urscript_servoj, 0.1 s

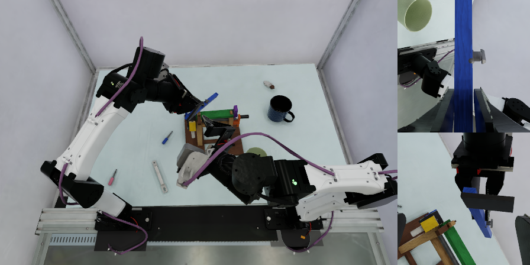R joints 95 71 84 -17 50 -40, 109 29 438, 70 71 -4, 54 -49 69, 85. L joints -33 87 105 -62 22 -72, 259 28 359, 35 -68 -64, 33 -55 77, 14. Camera -185 7 961, 50 2 -87, 0 -100 -3
servoj([1.6650, 1.2427, 1.4630, -0.3043, 0.8712, -0.6902]) # right
rq_move(4) # right
servoj([-0.5683, 1.5178, 1.8386, -1.0891, 0.3854, -1.2514]) # left
rq_move(214) # left

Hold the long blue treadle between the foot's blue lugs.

servoj([1.6834, 1.2582, 1.4516, -0.2192, 0.9668, -0.8050]) # right
rq_move(0) # right
servoj([-0.5809, 1.4239, 1.7954, -1.1662, 0.3631, -1.3762]) # left
rq_move(255) # left
